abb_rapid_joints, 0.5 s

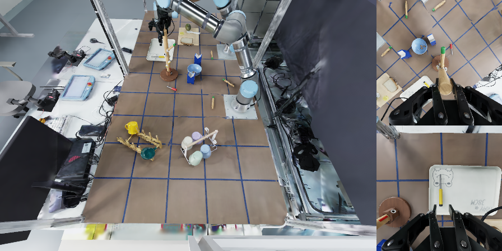R joints 90 -60 79 -113 -91 0, 701 -239 158, 6 0 -100, 1 -100 0, 38. L joints -110 -122 -38 -109 91 201, 616 16 396, 0 2 -100, 64 77 1, 35. Camera 447 1137 1015, -2 -49 -87, -100 -1 3
T_ROB_R: MoveAbsJ [90.4,-60.4,78.6,-113.3,-90.7,-0.3], vmax, fine, tool0;
T_ROB_R: g_MoveTo 37.8;
T_ROB_L: MoveAbsJ [-110.0,-122.5,-38.4,-109.3,91.4,201.1], vmax, fine, tool0;
T_ROB_L: g_MoveTo 35.0;

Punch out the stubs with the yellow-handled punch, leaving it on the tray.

T_ROB_R: g_MoveTo 38.0;
T_ROB_L: MoveAbsJ [-110.0,-121.6,-41.2,-107.2,91.4,201.1], vmax, fine, tool0;
T_ROB_L: g_MoveTo 0.1;
